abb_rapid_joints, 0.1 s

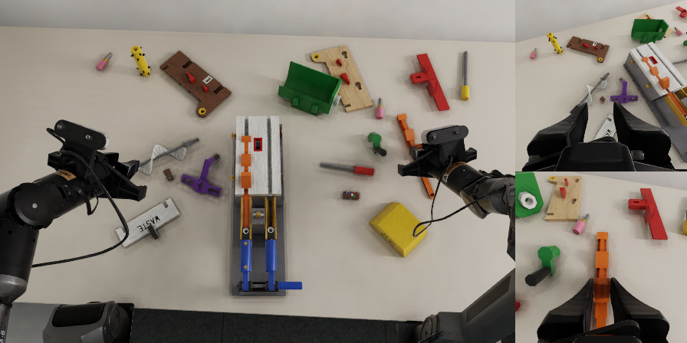R joints -16 110 -38 -50 -33 23, 398 -323 30, 71 20 -68, 27 -96 0, 19. L joints 5 54 -39 -26 44 40, 255 259 218, 63 -22 -75, -33 -94 0, 33. Camera -3 12 840, 38 3 -93, 5 -100 -1
T_ROB_R: MoveAbsJ [-16.4,110.5,-38.2,-50.0,-33.1,22.9], vmax, fine, tool0;
T_ROB_R: g_MoveTo 19.4;
T_ROB_L: MoveAbsJ [4.7,54.3,-39.1,-26.3,44.0,40.2], vmax, fine, tool0;
T_ROB_L: g_MoveTo 32.6;

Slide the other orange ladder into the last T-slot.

T_ROB_R: MoveAbsJ [-16.6,106.2,-39.1,-57.6,-30.0,31.6], vmax, fine, tool0;
T_ROB_R: g_MoveTo 5.9;
T_ROB_L: g_MoveTo 33.2;
